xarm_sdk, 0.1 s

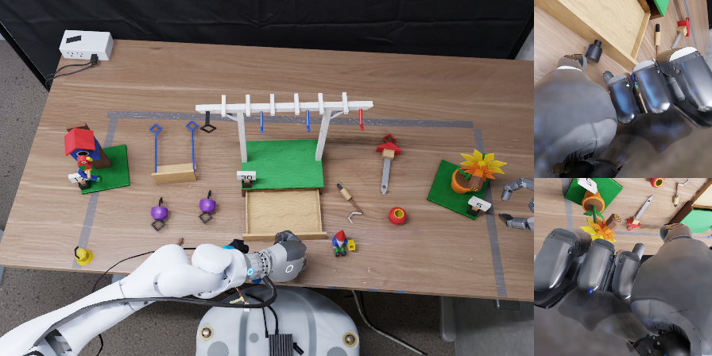R 398 -424 279, 12 52 -85, -95 30 4, 31, tips -47 -145 235, -43 -182 235, -20 -146 137, 1 -146 132, 19 -154 122. L 355 0 50, 64 5 -77, 7 -100 0, 31, tips -35 149 233, -34 188 234, -8 146 136, 12 148 131, 31 153 121. Camera 26 25 1133, 43 2 -90, 5 -100 0
right.set_servo_cartesian([398.2, -423.5, 279.2, 177.0, 32.0, -109.1])
right.set_gripper_position(282)
right.move_thumb(-47.0, -145.3, 235.3)
right.move_index(-43.4, -182.4, 235.0)
right.move_middle(-20.3, -145.7, 137.1)
right.move_ring(0.6, -146.2, 131.6)
right.move_little(19.5, -153.7, 122.0)
left.set_servo_cartesian([355.3, 0.2, 50.1, -179.7, -40.1, 4.0])
left.set_gripper_position(274)
left.move_thumb(-35.0, 149.4, 232.6)
left.move_index(-33.8, 188.4, 233.5)
left.move_middle(-7.8, 146.1, 136.2)
left.move_ring(12.4, 147.9, 130.5)
left.move_little(31.0, 153.5, 120.7)

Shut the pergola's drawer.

right.set_servo_cartesian([398.2, -423.5, 279.2, 177.1, 32.0, -109.0])
right.set_gripper_position(301)
right.move_thumb(-47.0, -145.4, 235.3)
right.move_index(-43.3, -182.2, 235.0)
left.set_servo_cartesian([363.8, -0.8, 41.9, -180.1, -40.1, 4.2])
left.set_gripper_position(297)
left.move_thumb(-34.8, 149.7, 232.5)
left.move_index(-33.6, 187.9, 233.4)
left.move_middle(-7.9, 146.2, 136.1)
left.move_ring(12.5, 147.8, 130.6)
